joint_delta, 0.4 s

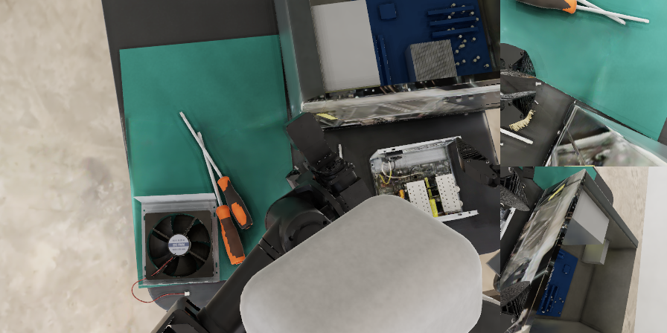R joints 59 -8 -47 -159 -29 44 33, 260 -335 252, 77 22 -60, 26 -96 -2, 92. L joints -10 0 -57 -94 73 17 90, 301 -88 36, 37 9 -93, 26 -97 1, 17. Camera 151 62 1157, 16 -5 -99, -32 -95 0

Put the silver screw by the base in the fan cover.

L491500494517506490495499
